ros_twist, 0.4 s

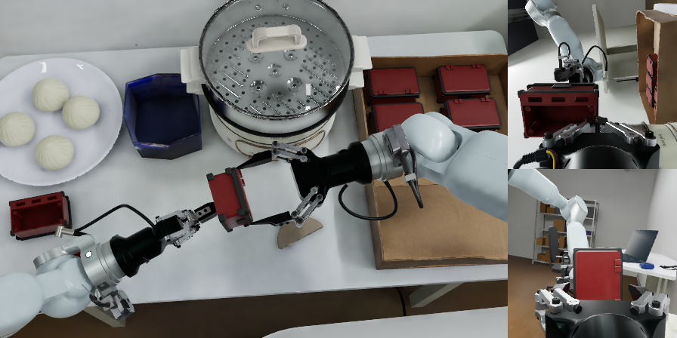R 384 7 301, -19 98 -5, 98 20 9, 89. L 394 39 250, 38 -92 14, 14 -9 -99, 3. Camera 91 18 1094, 39 -3 -92, -8 -100 0

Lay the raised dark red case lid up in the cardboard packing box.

right_twist: {linear: {x: -0.003, y: 0.019, z: -0.003}, angular: {x: 0.00, y: 0.00, z: 0.00}}
right_gripper: {position: 0.049}
left_twist: {linear: {x: -0.005, y: -0.008, z: 0.005}, angular: {x: -0.09, y: 0.05, z: -0.02}}
left_gripper: {position: 0.000}
